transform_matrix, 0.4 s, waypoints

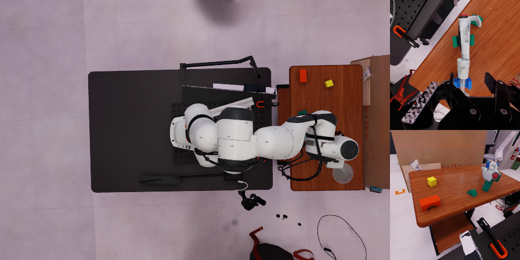R 519 -29 188, 1 2 -100, 73 68 2, 63. Camera 9 69 2018, -3 -3 -100, 100 2 -3
matrix: -0.681 0.733 0.010 0.519 0.733 0.680 0.025 -0.029 0.011 0.024 -1.000 0.188; gripper: 0.063

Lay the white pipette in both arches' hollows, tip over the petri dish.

matrix: -0.666 0.746 0.002 0.518 0.746 0.666 0.000 -0.030 -0.001 0.001 -1.000 0.188; gripper: 0.062
